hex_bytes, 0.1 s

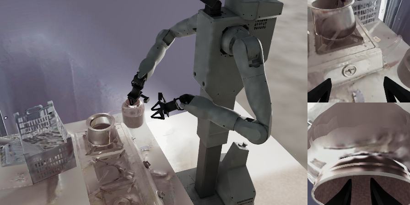R -149 1226 1785, -27 95 13, -43 1 -90, 25. L -5 1107 1509, -91 42 3, 3 0 100, 69. Base. Head 0 54. Camera 1393, 0 56 83, 100 0 0

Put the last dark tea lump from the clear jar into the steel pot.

7F07FA8218027FB808B868008008008008008003C6800800800800800
